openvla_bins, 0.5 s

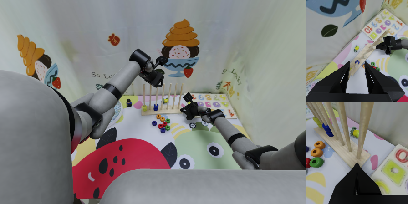R 180 51 851, -57 2 82, 70 -52 49, 0. L 28 -101 729, 41 28 87, 70 51 -49, 39. Base. Camera 674, 0 -69 -72

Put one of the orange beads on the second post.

128 128 128 128 128 128 0 129 121 108 129 127 127 114 128 128 128
